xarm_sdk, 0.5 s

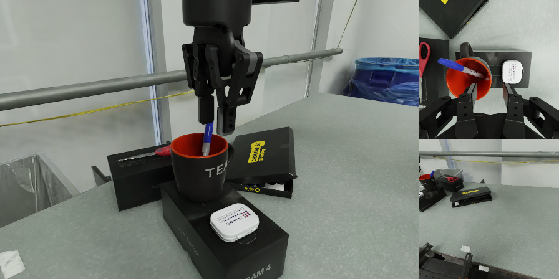R 546 319 219, 3 -2 -100, -96 29 -3, 39. Camera 345 553 322, 61 -68 -41, -75 -67 -1
arm.set_servo_cartesian([545.7, 318.8, 218.9, -178.1, -0.5, -106.8])
arm.set_gripper_position(388)

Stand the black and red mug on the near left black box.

arm.set_servo_cartesian([546.1, 320.6, 224.9, -177.8, -0.2, -106.6])
arm.set_gripper_position(390)
